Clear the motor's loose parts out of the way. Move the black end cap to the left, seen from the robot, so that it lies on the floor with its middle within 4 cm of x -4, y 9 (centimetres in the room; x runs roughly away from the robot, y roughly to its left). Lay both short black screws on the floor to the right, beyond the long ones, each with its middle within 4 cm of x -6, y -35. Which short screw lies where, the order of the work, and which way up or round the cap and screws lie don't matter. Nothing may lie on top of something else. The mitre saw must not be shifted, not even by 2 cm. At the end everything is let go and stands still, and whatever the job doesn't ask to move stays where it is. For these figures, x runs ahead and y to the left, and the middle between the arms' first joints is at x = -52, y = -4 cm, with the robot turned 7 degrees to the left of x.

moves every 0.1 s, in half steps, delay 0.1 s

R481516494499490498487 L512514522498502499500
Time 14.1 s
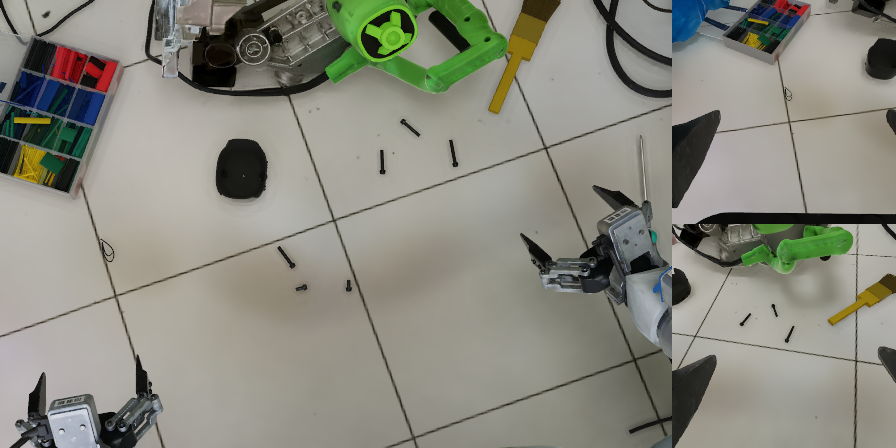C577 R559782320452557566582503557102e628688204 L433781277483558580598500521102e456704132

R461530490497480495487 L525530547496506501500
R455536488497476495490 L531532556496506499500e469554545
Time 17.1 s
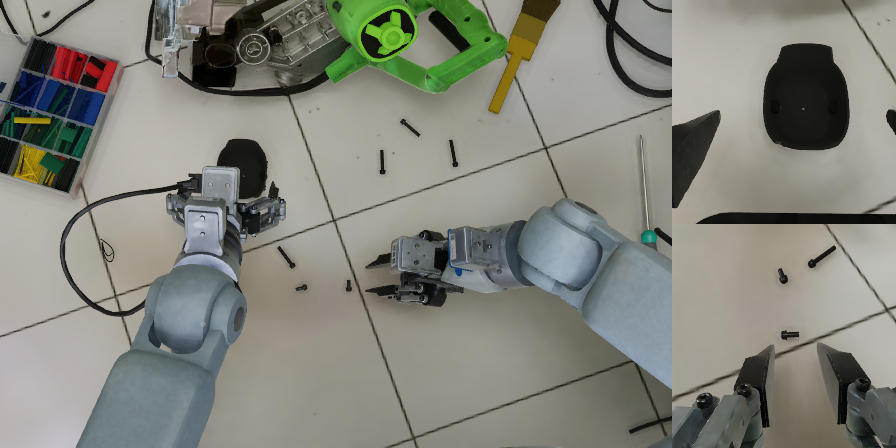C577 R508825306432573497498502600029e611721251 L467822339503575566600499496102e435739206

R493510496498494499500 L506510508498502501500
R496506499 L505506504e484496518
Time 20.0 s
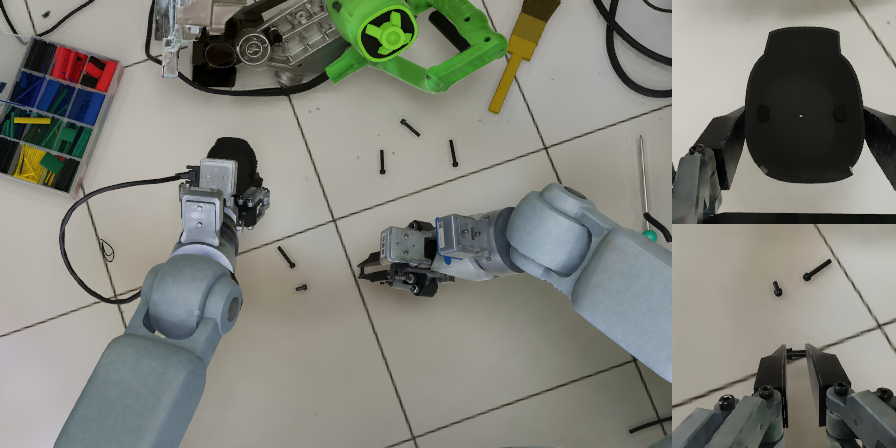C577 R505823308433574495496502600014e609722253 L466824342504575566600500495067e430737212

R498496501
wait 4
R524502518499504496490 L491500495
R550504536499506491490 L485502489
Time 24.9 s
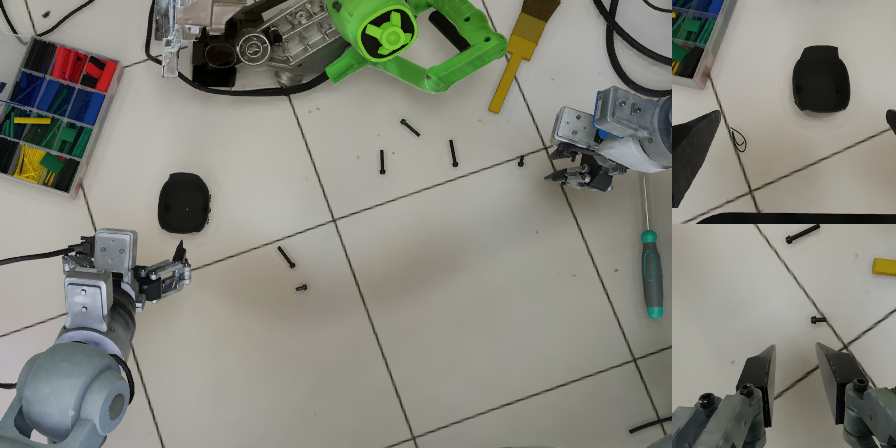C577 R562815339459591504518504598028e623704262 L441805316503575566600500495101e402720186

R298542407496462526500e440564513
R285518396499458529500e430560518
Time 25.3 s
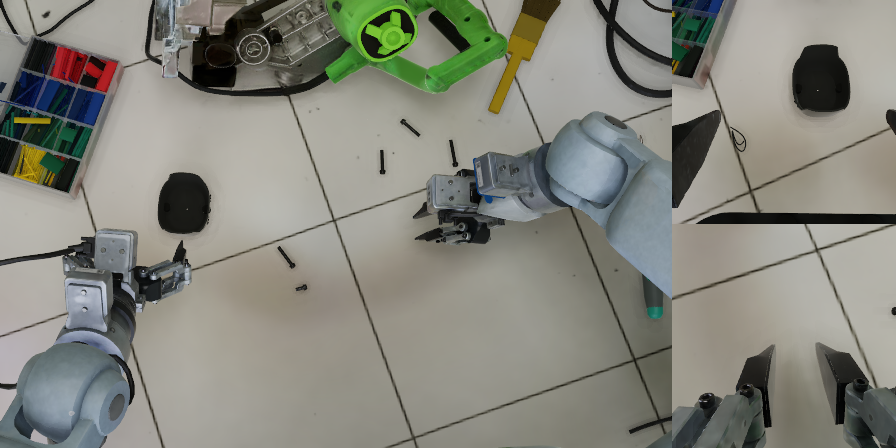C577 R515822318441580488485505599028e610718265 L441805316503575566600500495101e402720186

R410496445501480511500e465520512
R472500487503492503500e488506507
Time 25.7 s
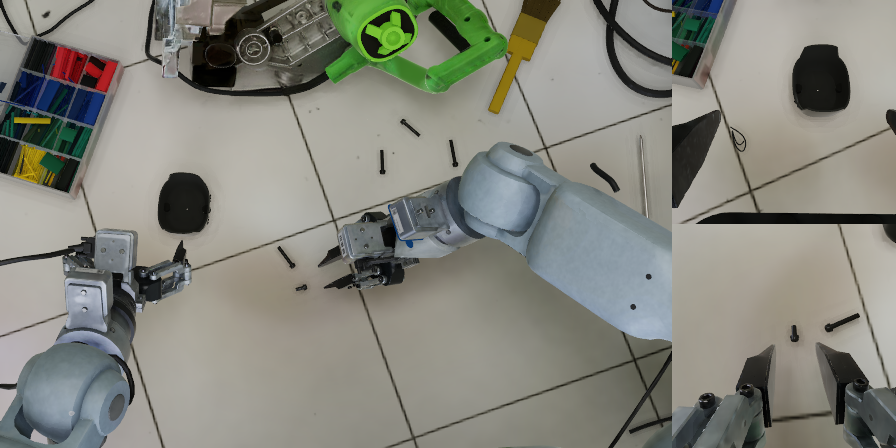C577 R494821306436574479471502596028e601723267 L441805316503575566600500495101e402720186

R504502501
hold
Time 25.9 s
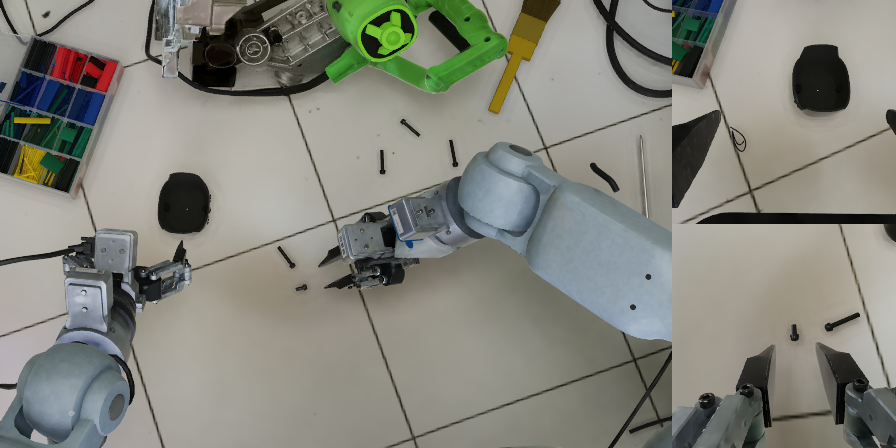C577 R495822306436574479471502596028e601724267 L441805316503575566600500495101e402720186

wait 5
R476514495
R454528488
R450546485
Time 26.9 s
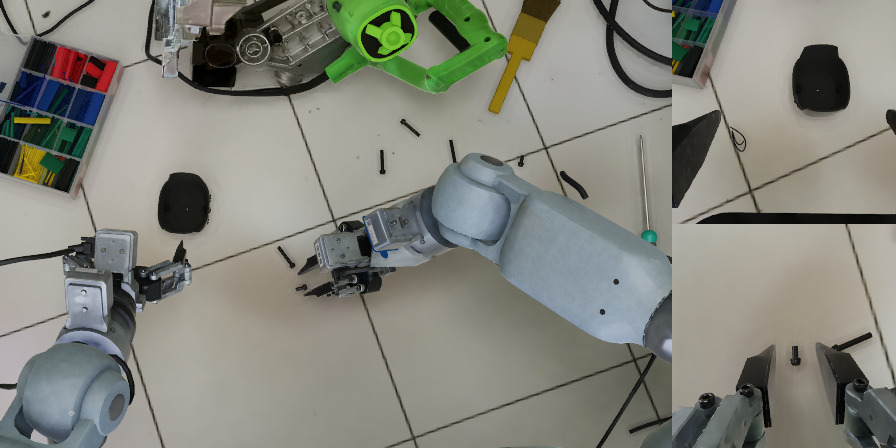C577 R487828304436574479470502595028e594727267 L441805316503575566600500495101e402720186

R498530499
R501514502500502500472
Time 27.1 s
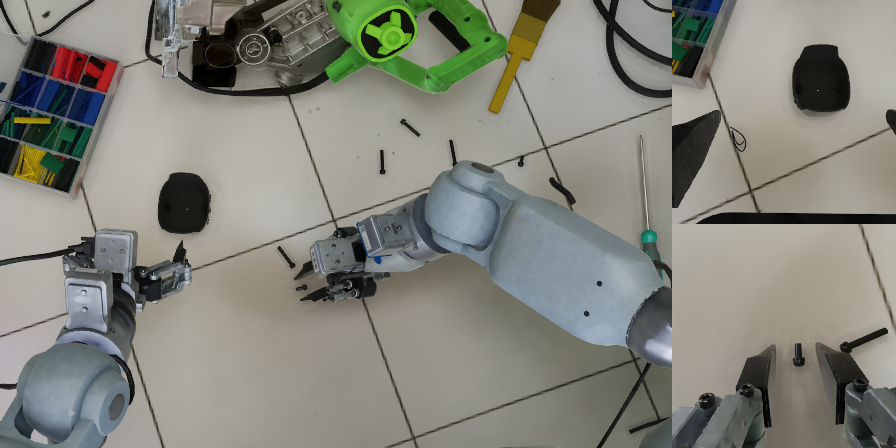C577 R487832304436574478470502595028e591729267 L441805316503575566600500495101e402720186

R499504502499502502472
R501502498498500499482
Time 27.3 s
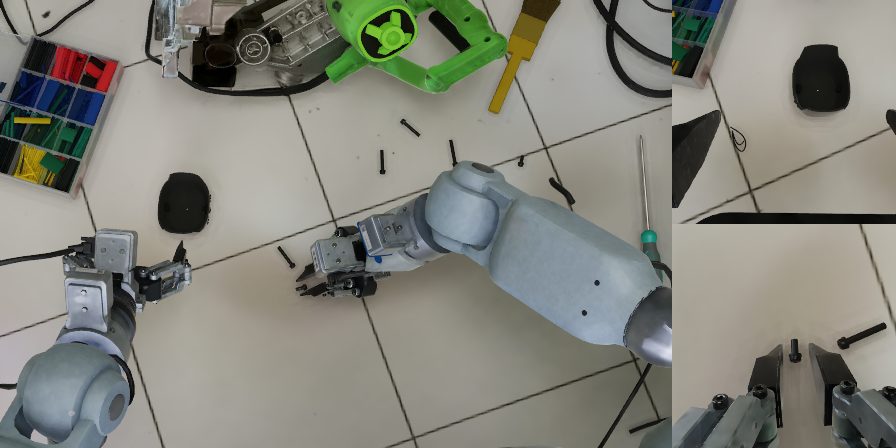C577 R487833304436574479470502595011e591729268 L441805316503575566600500495101e402720186

hold
hold
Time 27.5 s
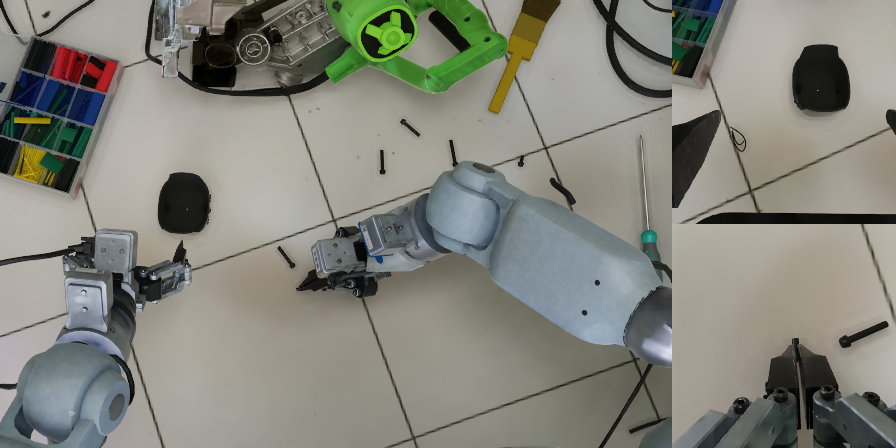C577 R487833304436574478470502595003e591729268 L441805316503575566600500495101e402720186

hold
R514458509
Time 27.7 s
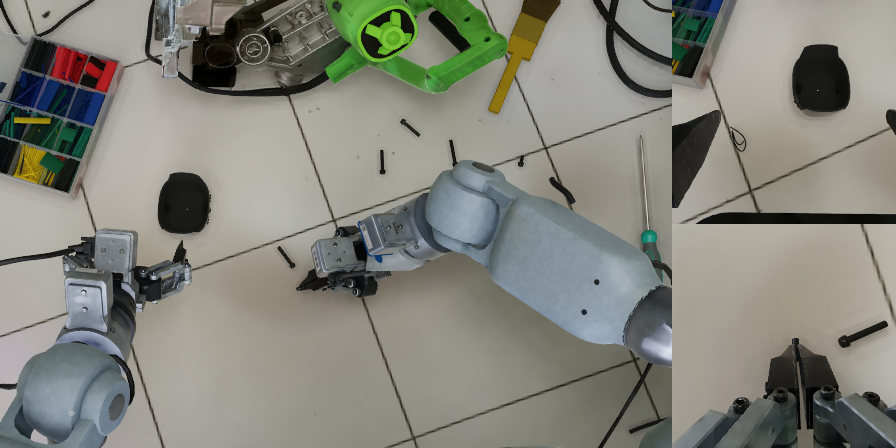C577 R487833304436574478470502595003e591729268 L441805316503575566600500495101e402720186

R530414520
R539390535
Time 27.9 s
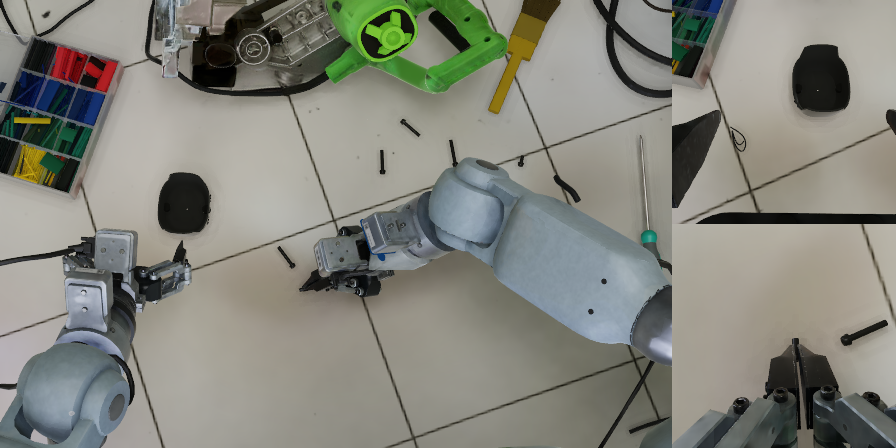C577 R489829305437574478470504595003e594727268 L441805316503575566600500495101e402720186

R539390535
R525434520
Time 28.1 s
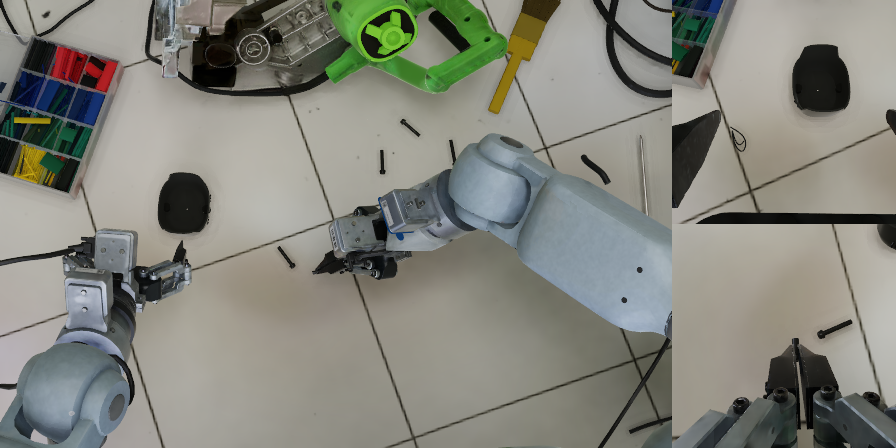C577 R494818308437574478471503596003e601723269 L441805316503575566600500495101e402720186

R506476508
R497496495
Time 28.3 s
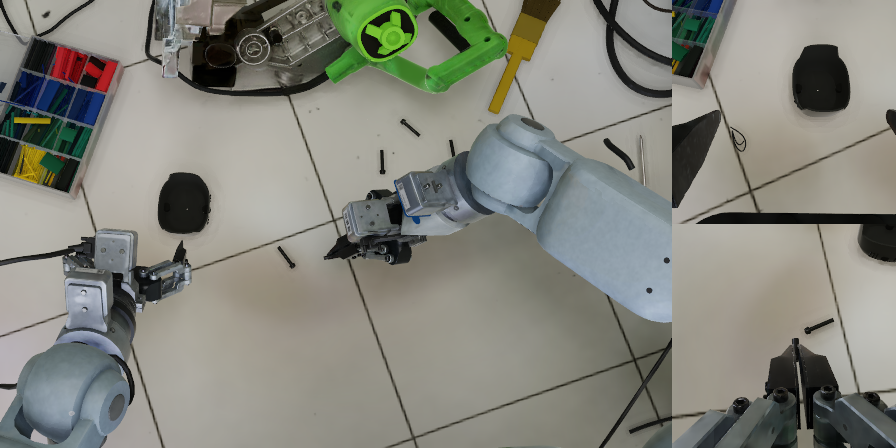C577 R496813311437574479470502596003e604720269 L441805316503575566600500495101e402720186

R499498496
hold
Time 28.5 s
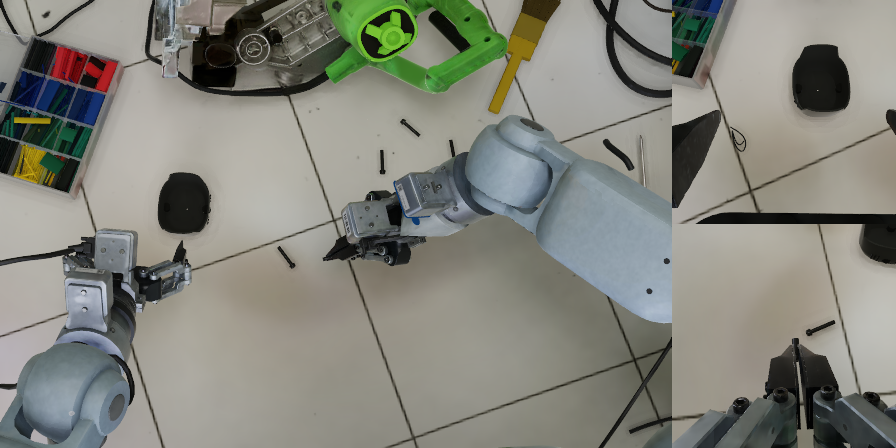C577 R496813310436574478470502595003e604721269 L441805316503575566600500495101e402720186

hold
hold
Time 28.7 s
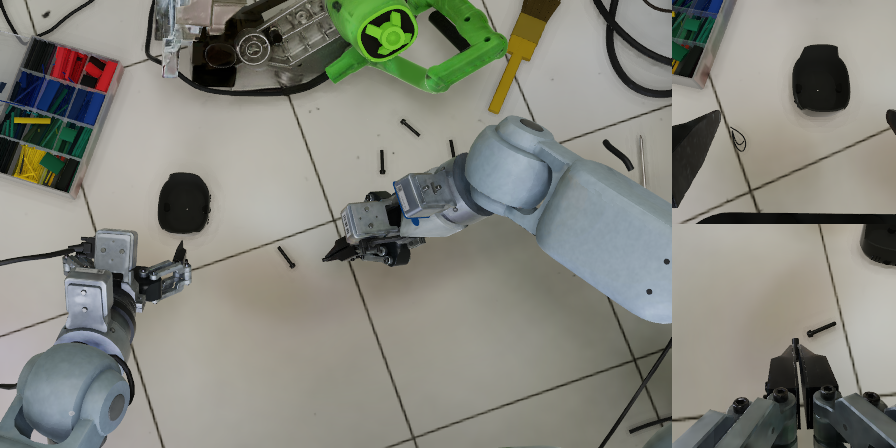C577 R496812310436574478470502595003e604720269 L441805316503575566600500495101e402720186

hold
R529512528499510498497e509494499
R607544594499530489497e523482501
R710572667500554479497e539468504
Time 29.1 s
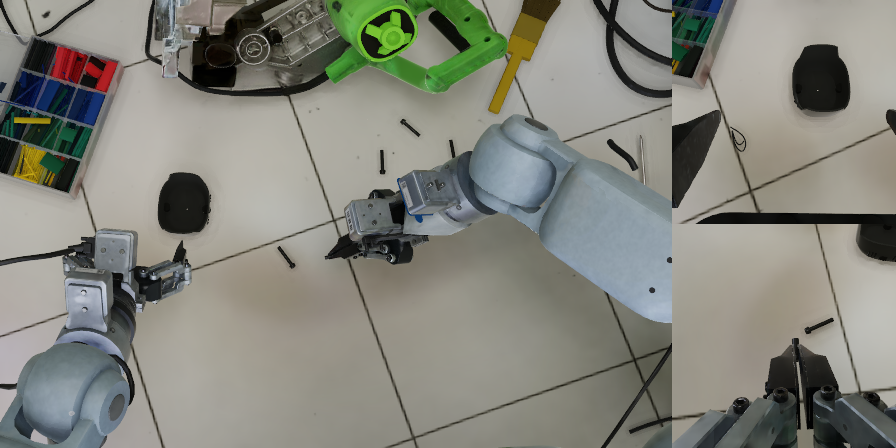C577 R499814314436574481475504597003e605720269 L441805316503575566600500495101e402720186

R664552621499540483497e529476502
R689542621501544482497e529474502
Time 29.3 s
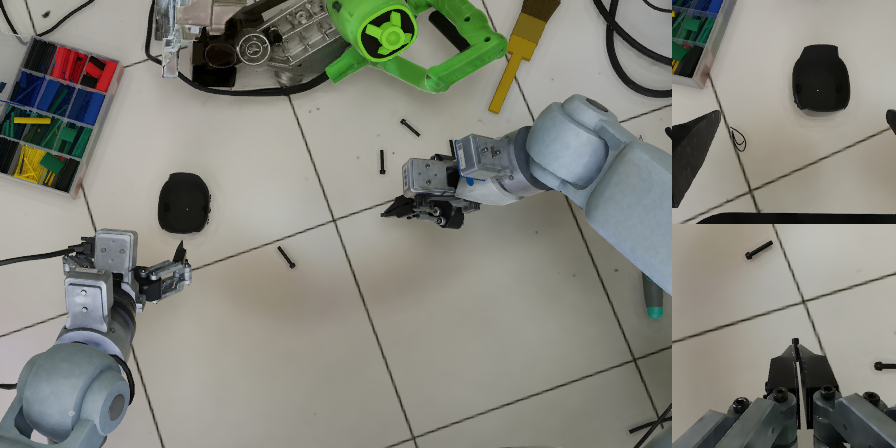C577 R519820329439579492492505600003e609717269 L441805316503575566600500495101e402720186

R712530628503552484497e531472501
R717524619503548482497e530470503
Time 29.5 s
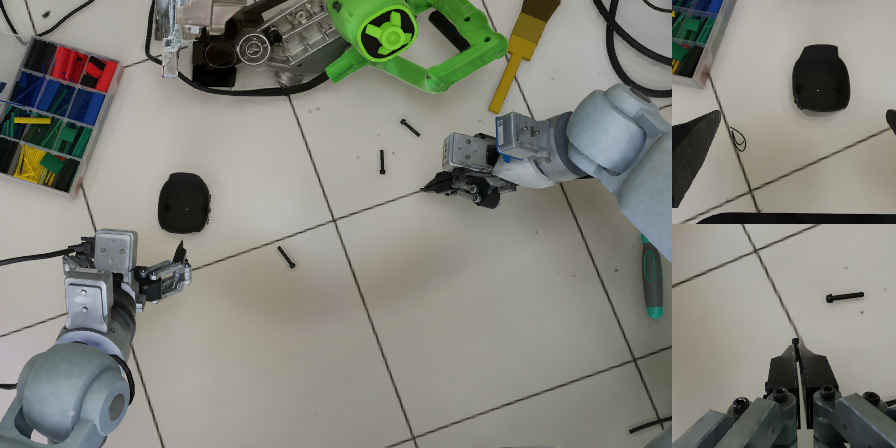C577 R535823340442581500507505600003e611715269 L441805316503575566600500495101e402720186

R599510551502522492497e512488502
R516506509
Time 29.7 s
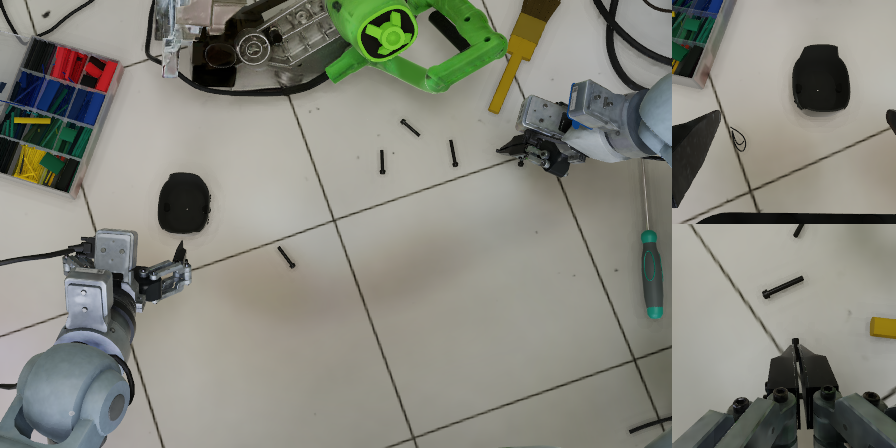C577 R554825350447584509522503598003e614712270 L441805316503575566600500495101e402720186

hold
hold
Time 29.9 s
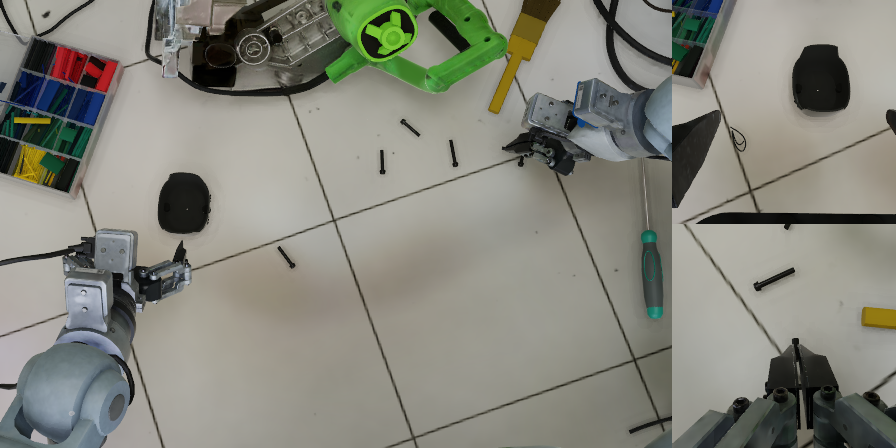C577 R555825351447584510523503597003e614711270 L441805316503575566600500495101e402720186

hold
hold
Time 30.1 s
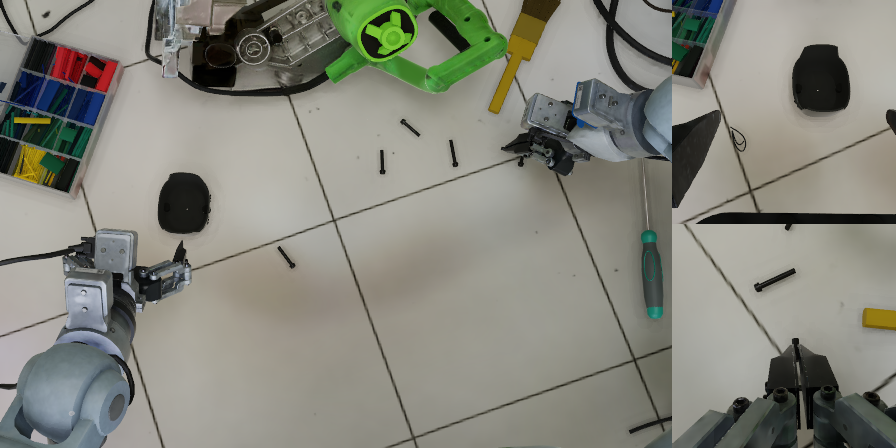C577 R554825351447584510523503597003e614712270 L441805316503575566600500495101e402720186

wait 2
R500524500
R500550500
R501544498
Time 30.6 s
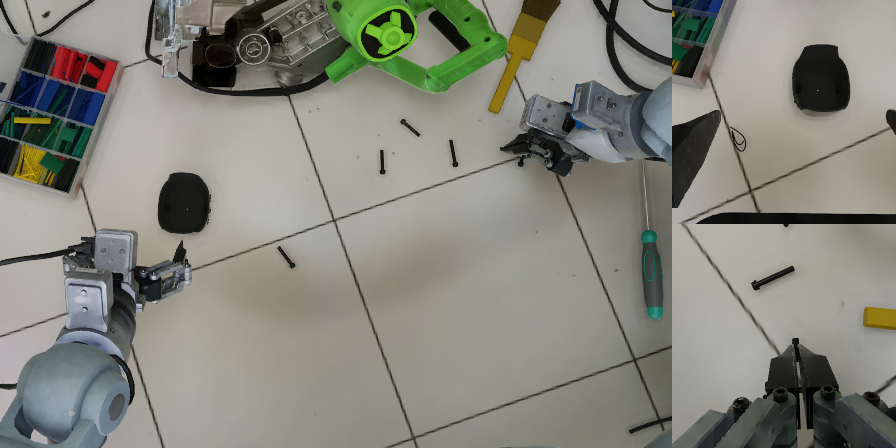C577 R554830350447584510522502597003e611714270 L441805316503575566600500495101e402720186

R506522500
R505504504500500500526
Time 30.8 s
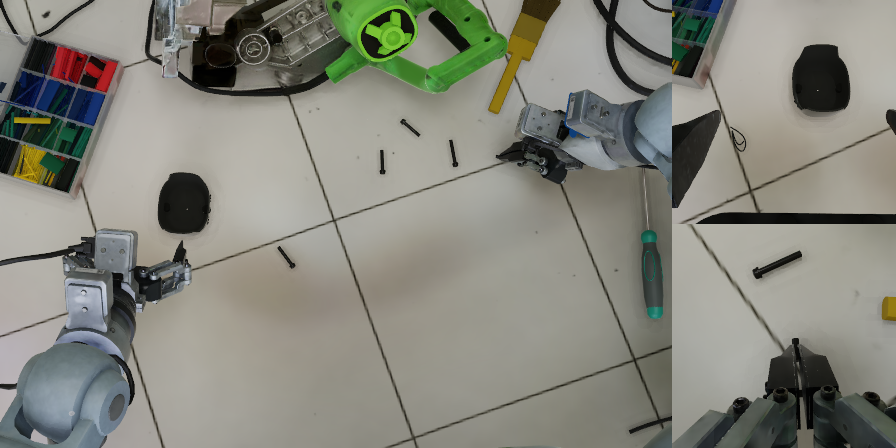C577 R554833350447584510523503597003e610715271 L441805316503575566600500495101e402720186

R501502502500500500526
R504458489500500500520
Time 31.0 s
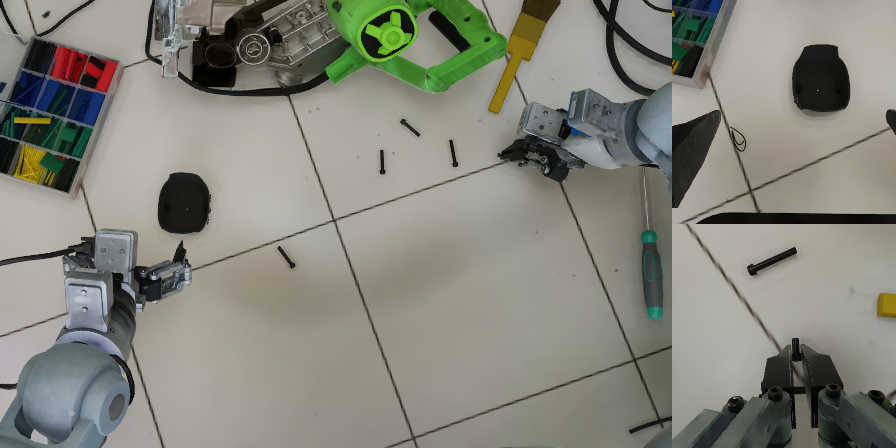C577 R554833350447584510523502597015e610715271 L441805316503575566600500495101e402720186

R508416475498500499506
R507394462500498500537
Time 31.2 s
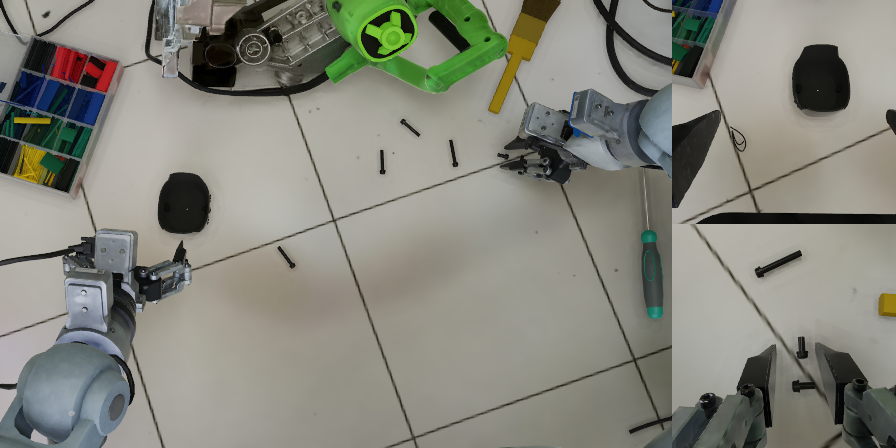C577 R556828349448585510524503597027e614712269 L441805316503575566600500495101e402720186

R501394450502498501537
R503400436502498501540
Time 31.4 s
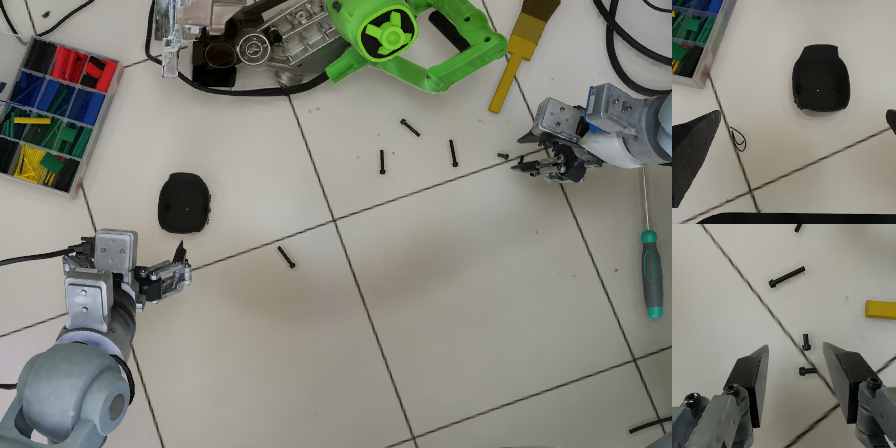C577 R557818345448585510524503597047e622705265 L441805316503575566600500495101e402720186

R503402434501496502540
R498442458499496502534
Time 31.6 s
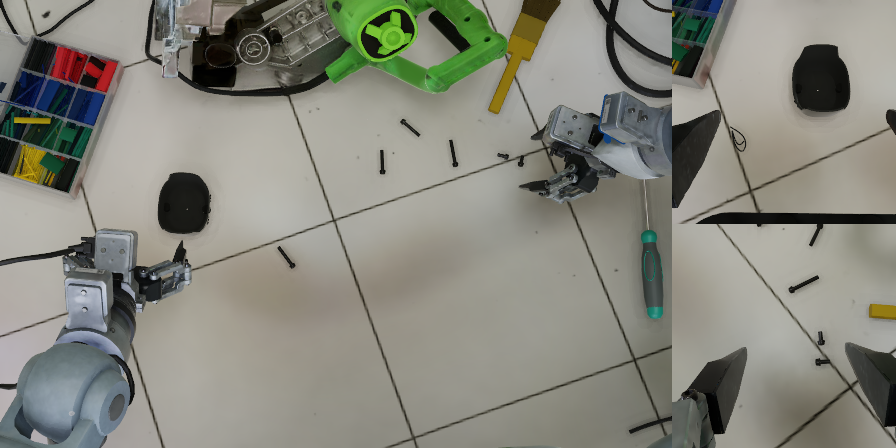C577 R558808340448584511524502597073e629697261 L441805316503575566600500495101e402720186

R495482482498498499521
R495498494500500500508
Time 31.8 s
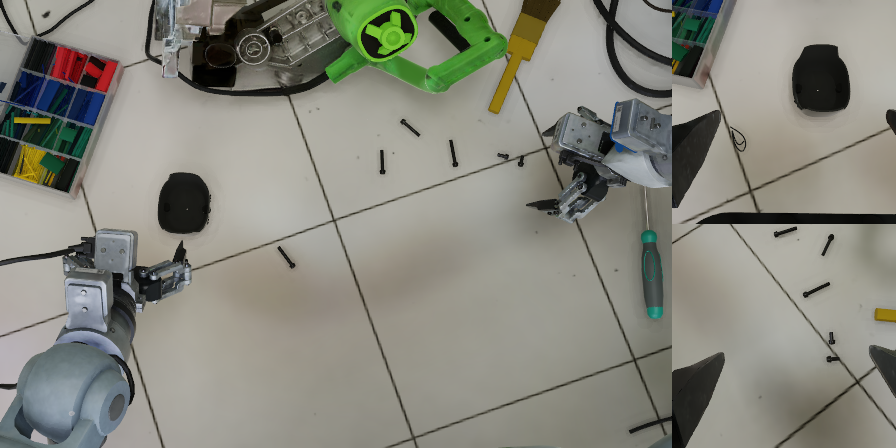C577 R558803336447584510523503597096e632691260 L441805316503575566600500495101e402720186

hold
hold
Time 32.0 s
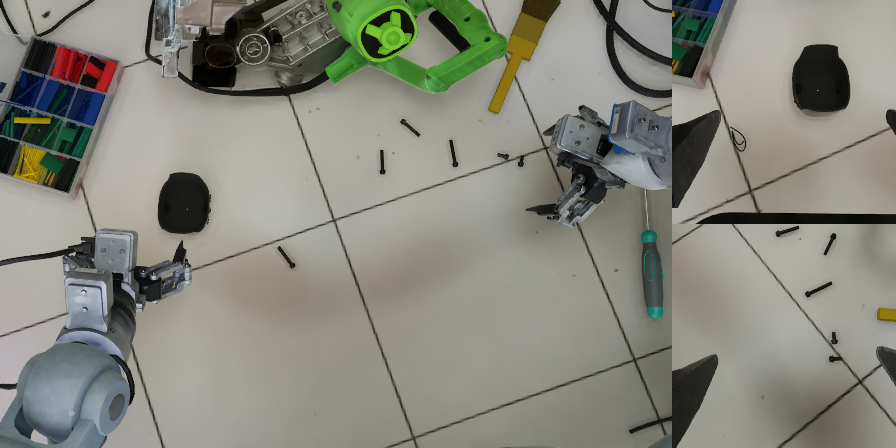C577 R558803336448585510523503597100e632691259 L441805316503575566600500495101e402720186

hold
hold
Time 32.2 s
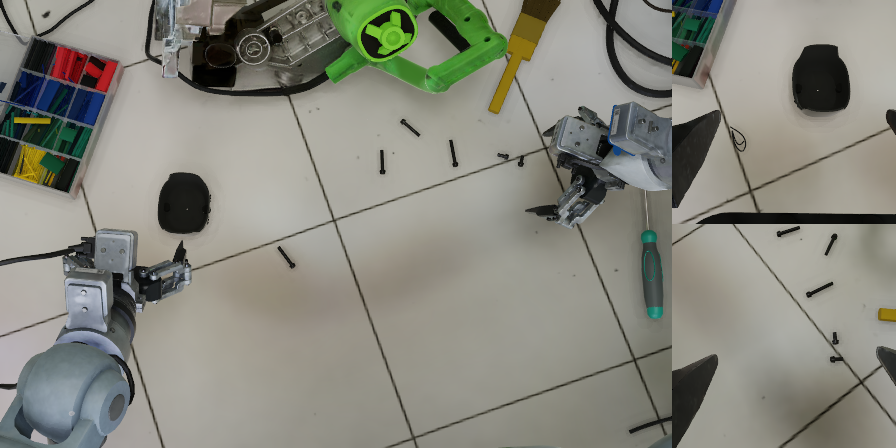C577 R558803336447584510523503597100e632691259 L441805316503575566600500495101e402720186

hold
hold
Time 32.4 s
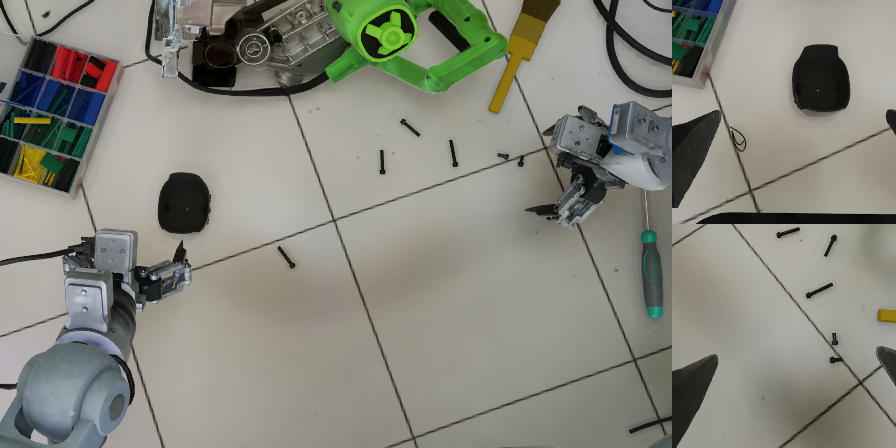C577 R558803336447584510523502597100e632691259 L441805316503575566600500495101e402720186

hold
hold
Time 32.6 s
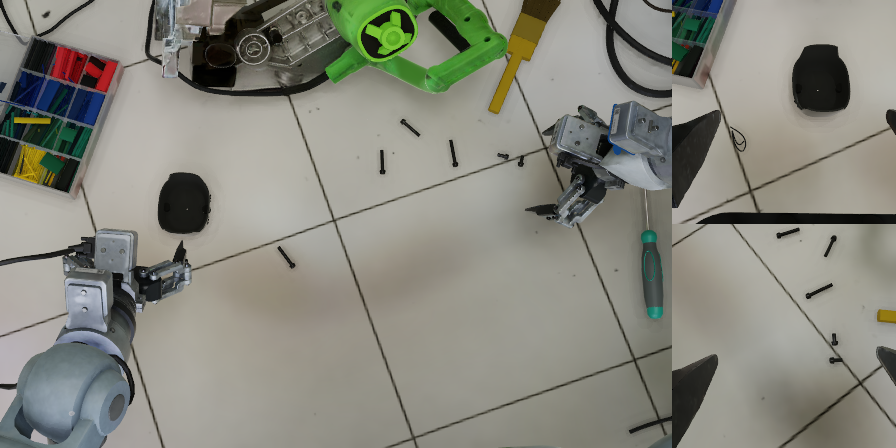C577 R558803336447584510523502597100e632691259 L441805316503575566600500495101e402720186

hold
hold
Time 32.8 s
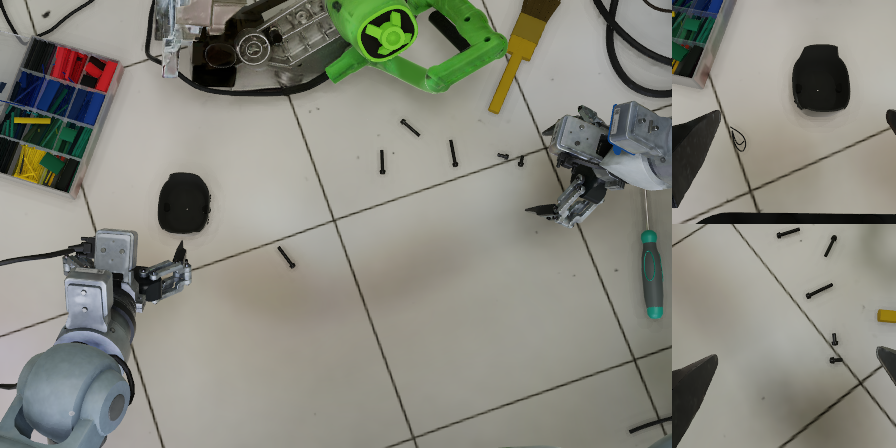C577 R558803336447584510523502597100e632691259 L441805316503575566600500495101e402720186

hold
hold
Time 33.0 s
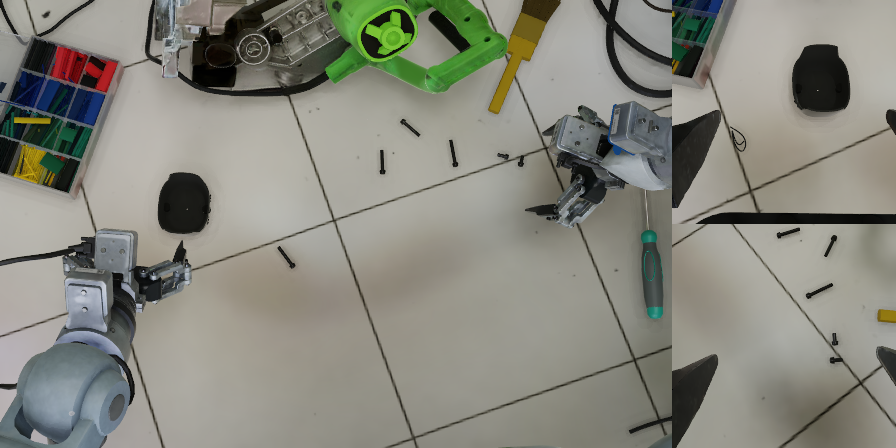C577 R558803336447584510523502597100e632691259 L441805316503575566600500495101e402720186

hold
hold
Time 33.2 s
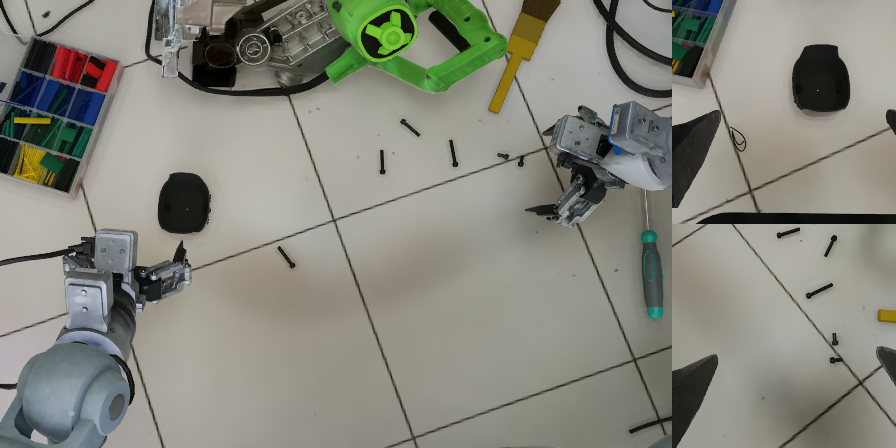C577 R558803336447584510523502597100e632691259 L441805316503575566600500495101e402720186

hold
hold
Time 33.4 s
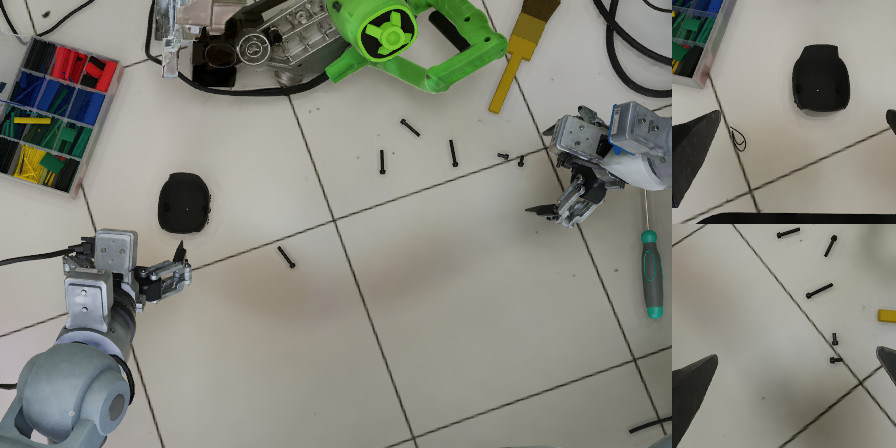C577 R558803336447584510523502597100e632691259 L441805316503575566600500495101e402720186

done
